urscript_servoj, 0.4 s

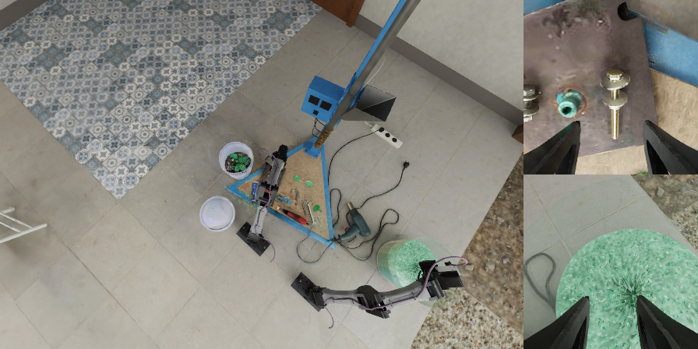R joints -31 130 137 -55 0 0, 503 -534 262, 57 -34 -74, -51 -86 0, 36. L joints 22 139 117 -68 0 -72, 432 409 50, 0 0 -100, 100 8 0, 48. Camera 79 228 1362, 19 17 -97, 66 -75 0
servoj([-0.5488, 2.2715, 2.3897, -0.9599, -0.0046, -0.0032]) # right
rq_move(153) # right
servoj([0.3908, 2.4230, 2.0423, -1.1930, -0.0031, -1.2604]) # left
rq_move(117) # left

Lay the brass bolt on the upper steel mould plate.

rq_move(152) # right
servoj([0.3457, 2.1487, 1.9540, -1.3581, -0.0013, -1.3054]) # left
rq_move(114) # left
